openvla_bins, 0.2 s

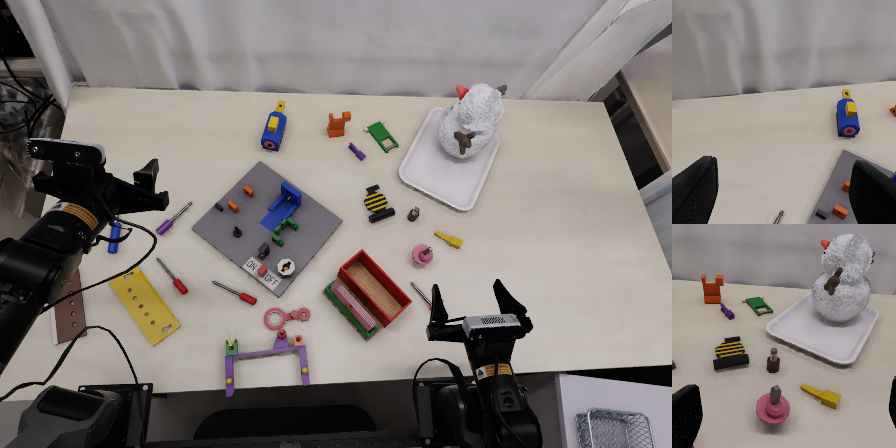R 223 113 711, -7 -76 64, 100 -6 3, 100. L -302 -87 602, 4 -61 79, 99 16 7, 70. Camera 859, 11 -41 -91

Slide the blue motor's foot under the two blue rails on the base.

128 128 128 128 128 128 255 136 112 140 121 128 129 154
